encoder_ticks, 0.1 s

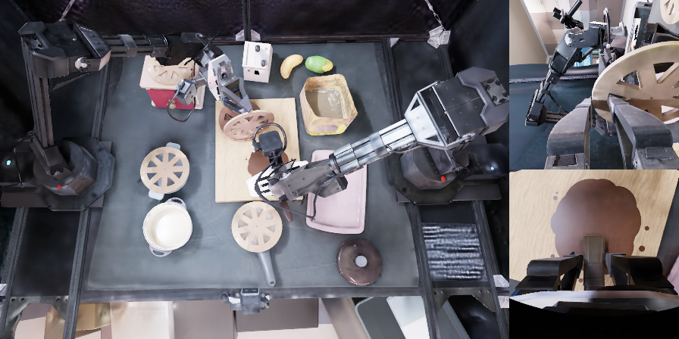R joints 15 18 16 -29 58 105, -28 -63 37, 39 11 -91, 29 -96 1, 24. L joints 38 30 7 -87 94 -144, 82 -1 201, -85 -52 1, -1 0 -100, 16. Camera -282 -15 874, 32 0 -95, -2 -100 -1
2216,2249,2234,1717,2713,3240,24,2480,2385,2132,1057,3115,412,16

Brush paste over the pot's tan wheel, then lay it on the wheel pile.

2216,2255,2234,1713,2708,3250,0,2480,2385,2132,1057,3115,412,0
